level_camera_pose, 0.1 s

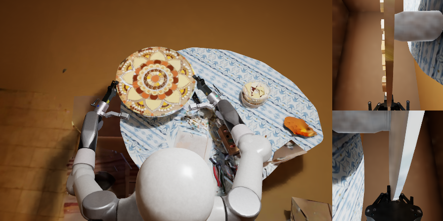R 167 1148 690, -61 -2 79, 1 -100 -1, 6. L -269 1146 651, 42 -1 91, 0 100 1, 6. Camera 1320, 1 92 39, 100 -1 0
R542787423439498579501400499006 L433787413542499591500600501006

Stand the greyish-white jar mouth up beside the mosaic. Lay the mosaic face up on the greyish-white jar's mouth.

R543789422440500580500400500045 L433788412542501591500600499044
